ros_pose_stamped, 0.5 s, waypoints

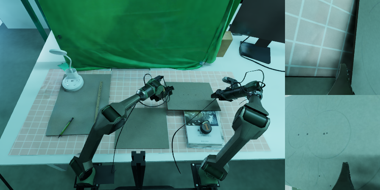R 404 -425 96, 35 38 -86, 1 -92 -40, 56. L 411 -110 93, 34 -36 -87, 24 -86 45, 56. Camera -135 33 908, 56 -1 -83, 1 -100 1
right_pose: {position: {x: 0.4040, y: -0.4247, z: 0.0957}, orientation: {x: -0.964, y: 0.029, z: -0.173, w: 0.200}}
right_gripper: {position: 0.0555}
left_pose: {position: {x: 0.4109, y: -0.1096, z: 0.0929}, orientation: {x: 0.954, y: 0.156, z: 0.145, w: 0.210}}
left_gripper: {position: 0.0558}

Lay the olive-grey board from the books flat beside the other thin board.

right_pose: {position: {x: 0.4126, y: -0.4314, z: 0.0922}, orientation: {x: -0.954, y: 0.081, z: -0.160, w: 0.241}}
right_gripper: {position: 0.0562}
left_pose: {position: {x: 0.4200, y: -0.1254, z: 0.0900}, orientation: {x: 0.954, y: 0.111, z: 0.165, w: 0.225}}
left_gripper: {position: 0.0560}
